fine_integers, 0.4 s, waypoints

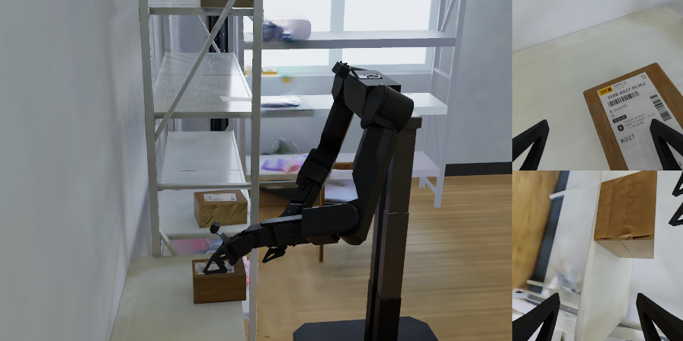R 359 4 59, 70 57 -43, 44 14 89, 72. L 537 210 140, 74 -20 -64, -33 -94 -8, 100. Camera 554 1788 1030, -9 -93 -34, -100 10 0
35947,372,5912,12037,20581,14056,7226,53729,21028,13981,27375,-5229,13000,9956

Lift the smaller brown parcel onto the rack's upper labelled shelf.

40258,3190,5789,13847,19816,13943,7350,56507,25000,13604,26225,-10488,16065,7392
